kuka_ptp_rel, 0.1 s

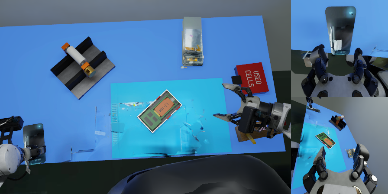R joints -34 4 1 -114 -63 -10 -36, 347 -229 200, 50 84 -22, 82 -37 45, 92. L joints 29 -9 -2 -108 0 23 -44, 320 409 35, 17 0 -99, -2 -100 0, 85. Camera 191 26 1005, 25 -5 -97, -19 -98 0

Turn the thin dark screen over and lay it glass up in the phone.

R: GRIP(92.4)
L: PTP_REL {A1 0.11, A2 -0.36, A3 0.09, A4 0.39, A5 0.01, A6 -0.03, A7 0.15}
L: GRIP(83.8)
